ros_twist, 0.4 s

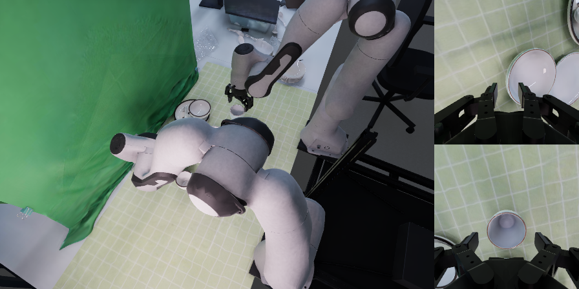R 393 -246 111, 0 0 -100, -98 21 0, 85. L 548 155 86, -13 -37 -92, -29 -87 39, 32. Camera 134 501 1061, 23 -46 -86, -90 -45 0

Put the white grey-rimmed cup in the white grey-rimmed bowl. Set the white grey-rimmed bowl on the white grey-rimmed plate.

right_twist: {linear: {x: 0.001, y: 0.001, z: -0.089}, angular: {x: 0.00, y: 0.00, z: 0.00}}
right_gripper: {position: 0.085}
left_twist: {linear: {x: -0.012, y: -0.032, z: -0.082}, angular: {x: -0.01, y: 0.01, z: 0.00}}
left_gripper: {position: 0.032}
